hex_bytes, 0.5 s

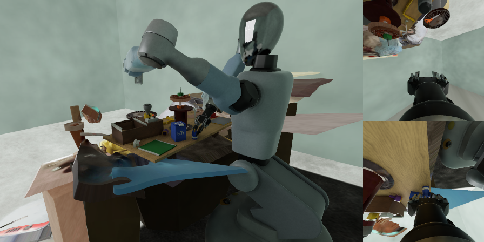R 71 402 1071, -54 71 -46, 65 0 -76, 30. L -195 26 1224, 5 0 100, -99 -9 5, 55. Camera 1052, 0 29 96, 100 1 0

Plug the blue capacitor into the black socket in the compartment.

7677F876980480580AFFF800800800800800800783
